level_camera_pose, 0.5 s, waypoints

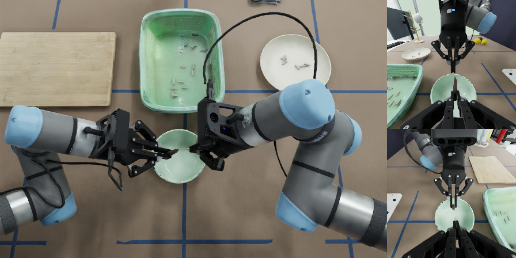R 12 691 208, -57 82 0, 0 0 100, 4. L -59 717 204, 82 58 -1, -1 0 -100, 11. Camera 796, 1 94 35, 100 -1 0
R503673302443582500500500600004 L485679301582558499499500400011

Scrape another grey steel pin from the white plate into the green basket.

R498673301442582500501500600000 L485679301582557499499500400000
